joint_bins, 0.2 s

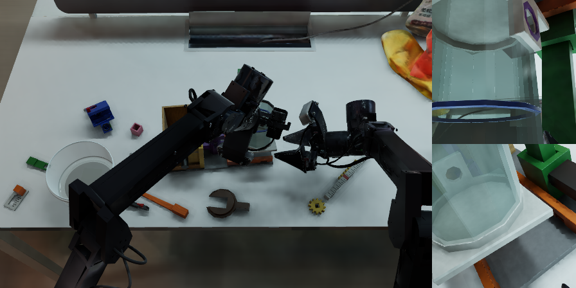R joints 0 128 92 -31 -65 -38, 468 -134 62, 12 90 -41, 84 -32 -45, 81. L joints -39 135 134 -49 -7 164, 490 -62 158, 55 -31 -77, 37 92 -11, 71. Camera -4 -5 852, 51 4 -86, 6 -100 0

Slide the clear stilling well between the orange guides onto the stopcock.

128 128 128 128 128 128 234 127 128 120 136 128 133 86
